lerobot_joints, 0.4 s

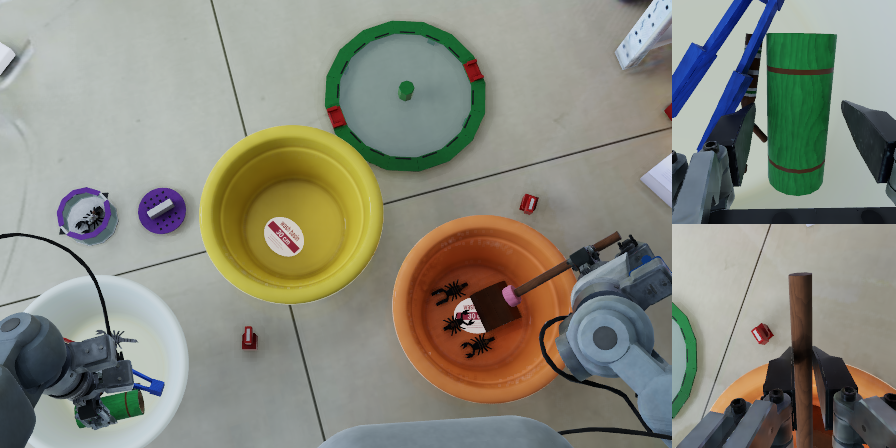R joints -86 40 12 123 99 14 65, 338 -339 214, 49 -23 -84, -78 -55 -30, 13. L joints 75 -30 -2 -85 15 16 60, 167 416 41, -21 -12 -97, -95 -19 24, 56. Camera 112 53 1433, 23 -1 -97, -6 -100 0
{"right_j1.pos": -85.6, "right_j2.pos": 39.7, "right_j3.pos": 12.2, "right_j4.pos": 123.3, "right_j5.pos": 98.8, "right_j6.pos": 14.1, "right_j7.pos": 64.5, "right_grip.pos": 13, "left_j1.pos": 74.9, "left_j2.pos": -29.8, "left_j3.pos": -1.6, "left_j4.pos": -85.1, "left_j5.pos": 14.9, "left_j6.pos": 16.2, "left_j7.pos": 60.3, "left_grip.pos": 56}

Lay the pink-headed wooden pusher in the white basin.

{"right_j1.pos": -77.1, "right_j2.pos": 48.1, "right_j3.pos": 2.9, "right_j4.pos": 126.0, "right_j5.pos": 100.8, "right_j6.pos": 9.1, "right_j7.pos": 73.5, "right_grip.pos": 0, "left_j1.pos": 77.7, "left_j2.pos": -23.8, "left_j3.pos": -3.4, "left_j4.pos": -92.8, "left_j5.pos": 13.6, "left_j6.pos": 15.4, "left_j7.pos": 60.9, "left_grip.pos": 58}
